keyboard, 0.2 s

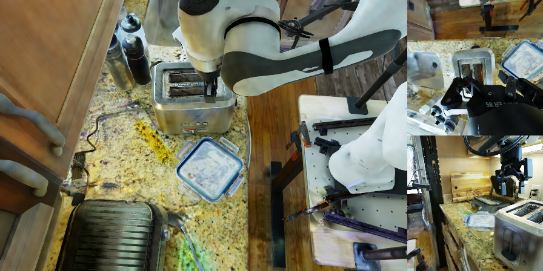R 28 595 460, 10 97 24, -7 25 -97, 77. Camera 850, 0 89 45, 100 0 0

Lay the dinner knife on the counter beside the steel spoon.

> a3 r1 w21 k3 q1
